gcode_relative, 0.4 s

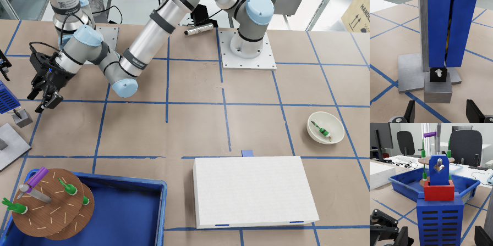R 403 -525 208, 77 57 -28, 59 -81 -1, 82. L 399 -452 105, 50 -68 -54, -80 -60 0, 64. Camera 878 10 813, -50 6 -86, 2 100 6

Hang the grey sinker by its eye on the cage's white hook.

T1 G91 G1 X-2.8 Y-2.5 Z1.5 A0.0 B0.0 C0.0 S81.9
T2 G91 G1 X0.0 Y0.0 Z0.0 A0.0 B0.0 C0.0 S64.3
